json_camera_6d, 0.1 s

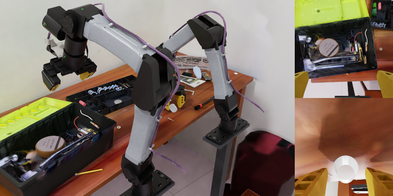R 113 37 1327, 14 97 17, 92 -19 33, 49. L -241 -50 924, -32 60 73, 72 -35 60, 93. Camera 733, 0 -86 -51
{"right": {"position": [0.113, 0.037, 1.327], "rotation": [-0.359, -0.111, 0.926, 0.922, -0.193, 0.335], "gripper": 0.049}, "left": {"position": [-0.241, -0.050, 0.924], "rotation": [-0.617, -0.719, 0.320, 0.718, -0.347, 0.603], "gripper": 0.093}}

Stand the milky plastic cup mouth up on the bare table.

{"right": {"position": [0.112, 0.039, 1.329], "rotation": [-0.365, -0.122, 0.923, 0.922, -0.189, 0.339], "gripper": 0.048}, "left": {"position": [-0.241, -0.050, 0.924], "rotation": [-0.617, -0.719, 0.320, 0.718, -0.347, 0.603], "gripper": 0.093}}
